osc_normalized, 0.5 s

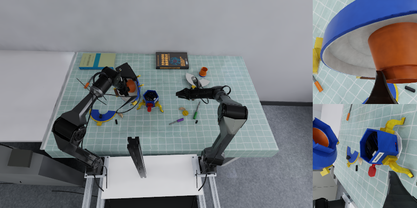R 367 -161 159, 25 85 -47, 20 -52 -83, 27. L 352 153 248, 41 -5 -91, -79 -51 -33, 47. Camera -194 -8 968, 52 -2 -85, -1 -100 2

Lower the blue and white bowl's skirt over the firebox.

[0.000, 0.000, 0.000, 0.000, 0.000, 0.000, 0.45, -0.023, -0.090, 0.078, 0.302, -0.114, -0.448, 0.97]
